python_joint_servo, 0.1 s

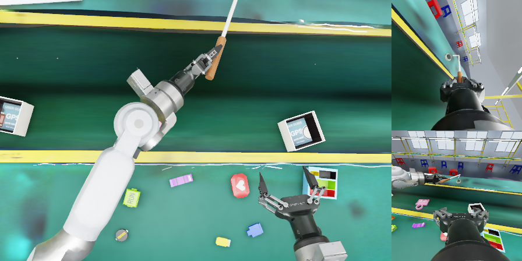R joints -87 39 18 136 58 -35 38, 431 -232 186, 82 9 -57, 14 -99 4, 102. L joints 34 -81 1 -62 -98 20 -10, 736 -85 159, 73 -63 -28, 3 -37 93, 20. Camera 430 12 868, 13 -6 -99, 0 -100 6
right.servo_j([-1.526, 0.681, 0.319, 2.372, 1.010, -0.618, 0.655])
right.gripper.move(0.102)
left.servo_j([0.585, -1.412, 0.026, -1.074, -1.705, 0.343, -0.171])
left.gripper.move(0.020)

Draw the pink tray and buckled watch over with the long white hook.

left.servo_j([0.554, -1.426, 0.030, -1.007, -1.704, 0.351, -0.157])
left.gripper.move(0.000)
